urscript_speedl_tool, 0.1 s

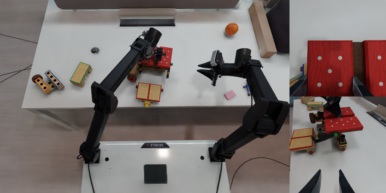R 277 738 435, -86 42 30, 33 0 94, 29. L 27 768 539, 9 86 51, 99 -1 -17, 67. Camera 907, 1 93 36, 100 -1 0

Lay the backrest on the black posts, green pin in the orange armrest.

speedl(in_tool([0.000, 0.000, 0.000, 0.00, 0.00, 0.00]), a=5) # right
rq_move(170) # right
speedl(in_tool([-0.021, -0.003, 0.036, 0.00, 0.00, 0.00]), a=5) # left
rq_move(179) # left
